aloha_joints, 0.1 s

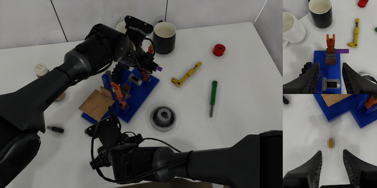R joints 68 115 -70 -39 35 73, 223 78 58, 42 20 -88, 44 -90 0, 38. L joints -37 120 -104 1 44 1, 443 -20 166, 43 -34 -84, -62 -78 0, 40. Camera 24 15 687, 50 -4 -86, -8 -100 0
[-0.649, 2.086, -1.809, 0.024, 0.767, 0.024, 0.40, 1.189, 2.016, -1.228, -0.678, 0.614, 1.275, 0.38]

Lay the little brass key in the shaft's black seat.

[-0.649, 2.086, -1.809, 0.024, 0.767, 0.024, 0.40, 1.176, 2.075, -1.236, -0.765, 0.563, 1.360, 0.38]
